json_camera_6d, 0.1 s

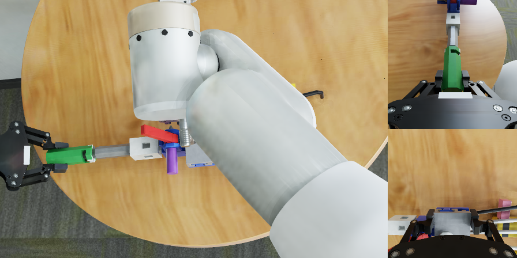R 10 -18 709, 13 13 98, 99 -10 -12, 47. L -187 39 769, 94 5 33, 6 94 -33, 22. Camera 715, -29 -29 -91
{"right": {"position": [0.010, -0.018, 0.709], "rotation": [-0.081, -0.987, 0.140, 0.988, -0.098, -0.118], "gripper": 0.047}, "left": {"position": [-0.187, 0.039, 0.769], "rotation": [0.326, -0.333, -0.885, 0.062, 0.941, -0.332], "gripper": 0.022}}

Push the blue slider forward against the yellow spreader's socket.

{"right": {"position": [0.010, -0.018, 0.709], "rotation": [-0.081, -0.987, 0.140, 0.988, -0.098, -0.117], "gripper": 0.002}, "left": {"position": [-0.180, 0.039, 0.767], "rotation": [0.329, -0.328, -0.885, 0.057, 0.943, -0.328], "gripper": 0.000}}
